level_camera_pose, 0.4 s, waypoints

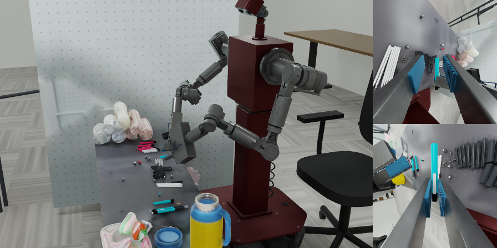R -58 751 1685, -6 69 -72, -14 71 69, 9. L -85 722 1618, -56 62 55, -22 -75 62, 29. Camera 855, 0 34 94, 100 0 0
R486688671494569428486571569009 L479681655444562555478425562029

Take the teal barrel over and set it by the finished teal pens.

R485687669501562422478577560000 L479683657443561555478424561030
